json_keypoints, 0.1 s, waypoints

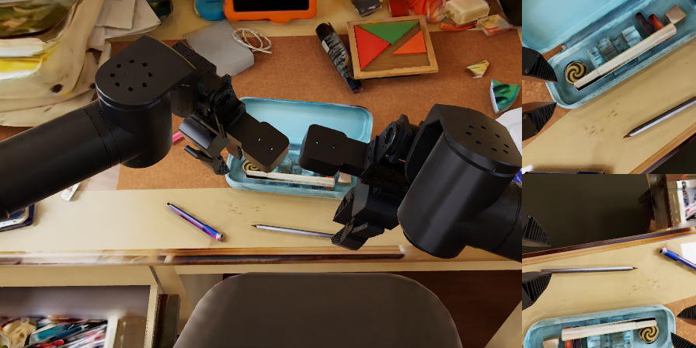R 411 -65 64, 6 34 -94, 98 -17 0, 27. L 543 106 56, 18 -5 -98, -74 65 -17, 22. Camera -8 7 860, 54 5 -84, 1 -100 -5
{"right": {"points": [403.6, -105.5, 176.9, 388.0, -60.7, 64.3, 433.9, -68.8, 64.3]}, "left": {"points": [521.4, 112.4, 173.5, 527.3, 119.3, 52.0, 558.5, 92.3, 59.3]}}

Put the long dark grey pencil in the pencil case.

{"right": {"points": [404.0, -105.8, 176.8, 387.7, -61.2, 64.0, 434.7, -69.5, 64.1]}, "left": {"points": [521.2, 187.2, 172.5, 544.4, 210.8, 54.7, 563.6, 166.8, 59.5]}}
